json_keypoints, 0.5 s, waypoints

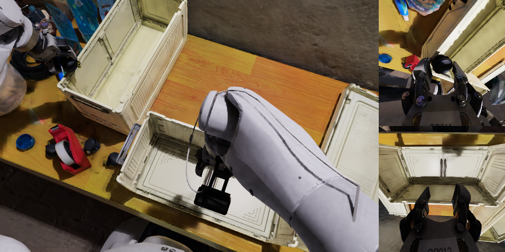R 325 -8 281, -19 -3 -98, -2 100 -2, 55. L 487 505 269, 27 -13 -95, 63 -72 28, 51. Camera 182 6 938, 33 12 -93, 35 -94 0
{"right": {"points": [347.6, -4.8, 398.9, 325.6, -45.4, 282.0, 324.3, 29.3, 280.2]}, "left": {"points": [454.4, 520.9, 383.7, 509.7, 479.6, 279.3, 465.1, 530.6, 259.4]}}

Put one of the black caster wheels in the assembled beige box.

{"right": {"points": [347.8, -5.0, 398.9, 325.8, -46.3, 282.0, 324.4, 30.1, 280.3]}, "left": {"points": [470.7, 451.2, 314.1, 496.0, 413.2, 202.2, 485.4, 440.2, 194.6]}}
